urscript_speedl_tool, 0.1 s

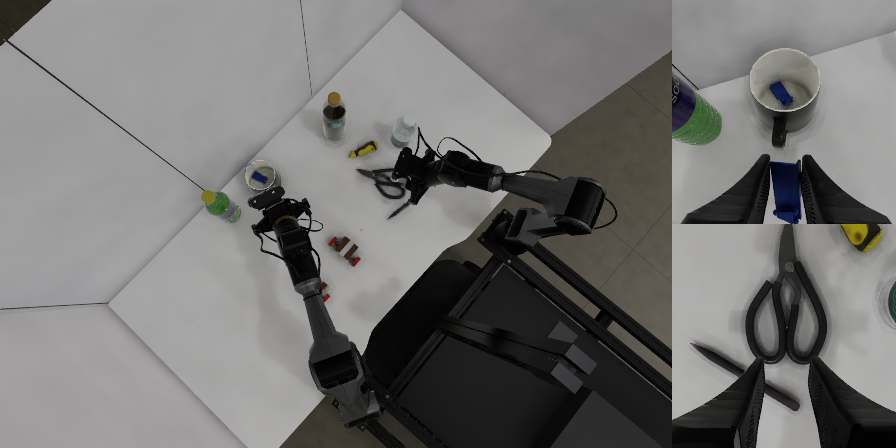R 190 1147 281, -31 95 11, 35 0 94, 29. L -151 1090 204, -29 80 53, 88 2 47, 21. Camera 1233, 0 99 14, 100 0 0

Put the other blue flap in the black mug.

speedl(in_tool([0.000, 0.000, 0.000, 0.00, 0.00, 0.00]), a=5) # right
rq_move(184) # right
speedl(in_tool([-0.001, 0.003, 0.002, 0.00, 0.00, 0.00]), a=5) # left
rq_move(212) # left
